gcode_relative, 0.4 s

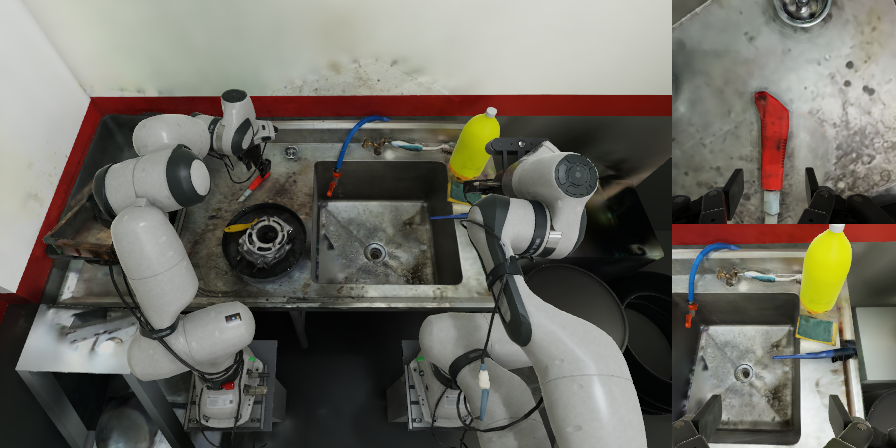R 349 -363 706, 51 0 -86, 0 -100 0, 89. L 644 279 363, -1 -1 -100, -52 -86 1, 56. Camera -185 11 1518, 47 -1 -88, 0 -100 1

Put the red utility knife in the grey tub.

T2 G91 G1 X0.0 Y-0.2 Z-6.2 A0.0 B0.0 C0.0 S55.8
